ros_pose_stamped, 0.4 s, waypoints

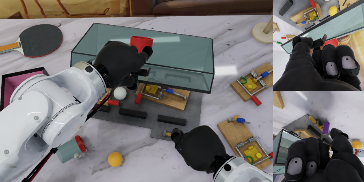R 340 -107 68, 18 18 -97, -96 -18 -21, 35, tips -60 -108 191, -48 -153 203, -50 -116 104, -25 -109 113, -14 -107 107. L 476 16 211, 19 -49 -85, 94 -16 30, 14, tips -15 124 205, -5 135 201, -23 116 122, -2 109 119, 11 106 111. Camera 158 -5 698, 47 4 -88, 2 -100 -4
right_pose: {position: {x: 0.3403, y: -0.1075, z: 0.0677}, orientation: {x: -0.769, y: 0.627, z: -0.014, w: 0.125}}
right_gripper: {position: 0.0354}
right_thumb: {thumb_x: -0.0602, thumb_y: -0.1085, thumb_z: 0.1910}
right_index: {index_x: -0.0483, index_y: -0.1533, index_z: 0.2030}
right_middle: {middle_x: -0.0497, middle_y: -0.1158, middle_z: 0.1036}
right_ring: {ring_x: -0.0254, ring_y: -0.1086, ring_z: 0.1127}
right_little: {little_x: -0.0141, little_y: -0.1065, little_z: 0.1074}
left_pose: {position: {x: 0.4762, y: 0.0162, z: 0.2113}, orientation: {x: 0.757, y: 0.595, z: -0.079, w: 0.260}}
left_gripper: {position: 0.0139}
left_thumb: {thumb_x: -0.0152, thumb_y: 0.1243, thumb_z: 0.2055}
left_index: {index_x: -0.0053, index_y: 0.1349, index_z: 0.2011}
left_middle: {middle_x: -0.0233, middle_y: 0.1162, middle_z: 0.1216}
left_ring: {ring_x: -0.0024, ring_y: 0.1094, ring_z: 0.1192}
left_little: {little_x: 0.0112, little_y: 0.1061, little_z: 0.1114}

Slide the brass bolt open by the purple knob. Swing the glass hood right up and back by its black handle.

right_pose: {position: {x: 0.3405, y: -0.1073, z: 0.0680}, orientation: {x: -0.767, y: 0.628, z: -0.011, w: 0.127}}
right_gripper: {position: 0.0400}
right_thumb: {thumb_x: -0.0595, thumb_y: -0.1091, thumb_z: 0.1909}
right_index: {index_x: -0.0483, index_y: -0.1532, index_z: 0.2029}
left_pose: {position: {x: 0.5365, y: 0.0077, z: 0.2413}, orientation: {x: 0.755, y: 0.596, z: -0.080, w: 0.264}}
left_gripper: {position: 0.0000}
left_thumb: {thumb_x: -0.0164, thumb_y: 0.1252, thumb_z: 0.2053}
left_index: {index_x: -0.0057, index_y: 0.1361, index_z: 0.2022}
